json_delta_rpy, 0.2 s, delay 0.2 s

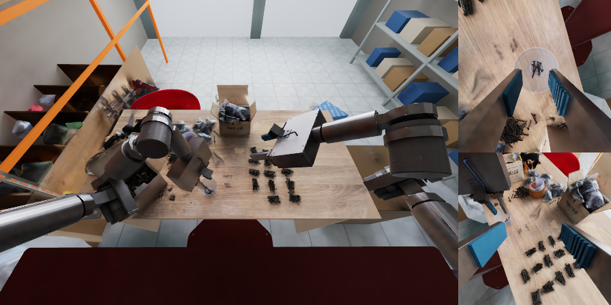R 333 -95 244, 33 58 -74, 86 -50 0, 73. L 278 89 102, -9 -20 -98, -92 38 0, 34. Base. Head 0 57. Camera 63 1 634, 54 0 -84, 0 -100 0

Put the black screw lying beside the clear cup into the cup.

{"right": {"grip": 1.00}, "left": {"position": {"x": 10.7, "y": 5.8, "z": 17.2}, "rotation": {"roll": -0.2, "pitch": -0.5, "yaw": 0.6}, "grip": 0.61}}
